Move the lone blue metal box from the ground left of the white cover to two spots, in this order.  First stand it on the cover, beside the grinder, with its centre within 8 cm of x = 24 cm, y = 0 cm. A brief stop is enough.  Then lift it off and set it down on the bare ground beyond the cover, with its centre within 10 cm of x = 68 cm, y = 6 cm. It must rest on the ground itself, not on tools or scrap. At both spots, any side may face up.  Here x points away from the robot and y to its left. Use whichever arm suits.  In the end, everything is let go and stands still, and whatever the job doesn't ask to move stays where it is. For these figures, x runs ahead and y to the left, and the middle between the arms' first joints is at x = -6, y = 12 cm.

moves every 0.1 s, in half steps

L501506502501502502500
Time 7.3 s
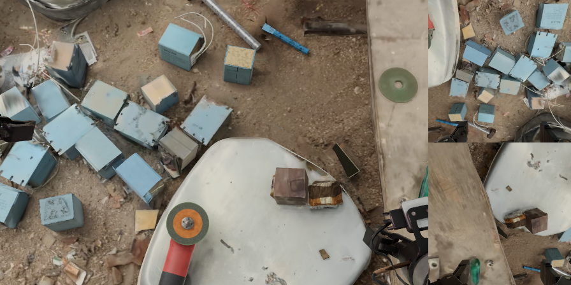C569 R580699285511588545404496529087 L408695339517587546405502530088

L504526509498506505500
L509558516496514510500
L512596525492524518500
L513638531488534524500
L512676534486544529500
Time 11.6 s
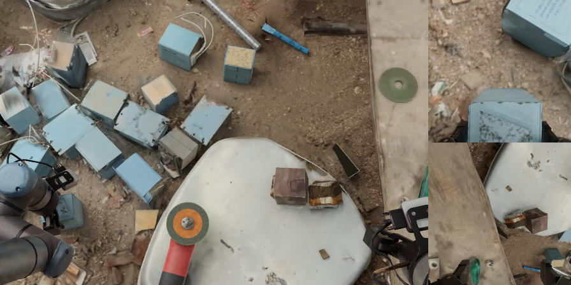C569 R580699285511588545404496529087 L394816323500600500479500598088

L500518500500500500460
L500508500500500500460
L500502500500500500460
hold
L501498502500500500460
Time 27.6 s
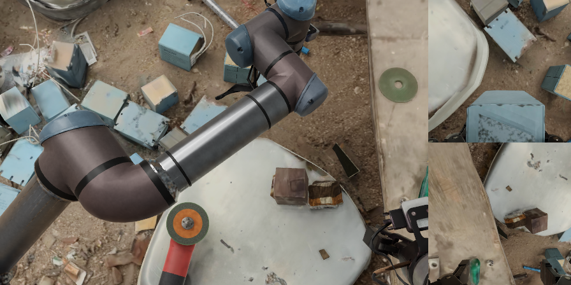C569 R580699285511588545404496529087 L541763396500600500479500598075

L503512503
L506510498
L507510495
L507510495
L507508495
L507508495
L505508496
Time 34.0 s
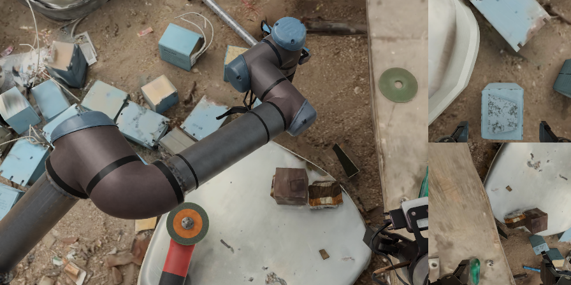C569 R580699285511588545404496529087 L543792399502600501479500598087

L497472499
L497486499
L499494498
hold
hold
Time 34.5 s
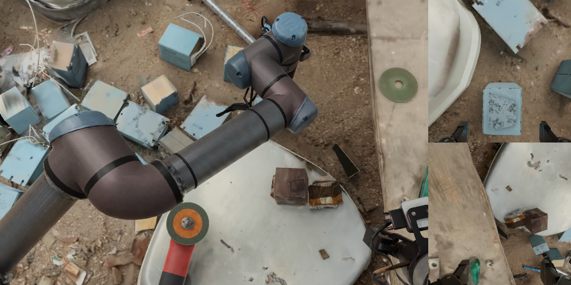C569 R580699285511588545404496529087 L543789399501600501479500598087

L499504498
L499504498
L499504498
L499506498
L499506498
L499506498
L500504500
hold
hold
hold
hold
hold
L499504498
L499504498
L499504498
L499504498
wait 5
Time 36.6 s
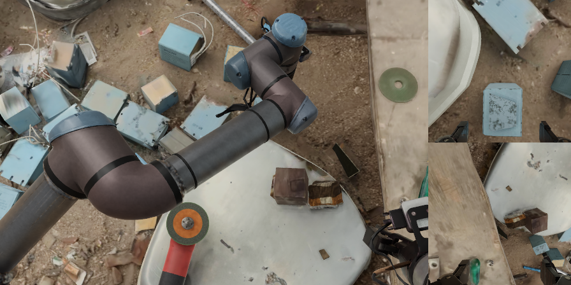C569 R580699285511588545404496529087 L543790398501600501479500598087

hold
hold
hold
hold
hold
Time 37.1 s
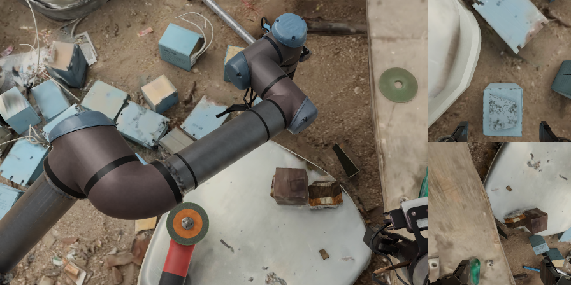C569 R580699285511588545404496529087 L543790398501600501479500598087

hold
hold
hold
hold
hold
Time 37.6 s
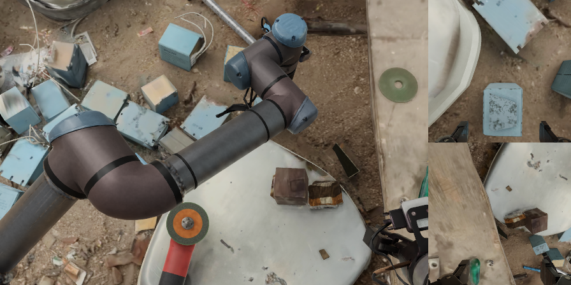C569 R580699285511588545404496529087 L543790398501600501479500598087

done
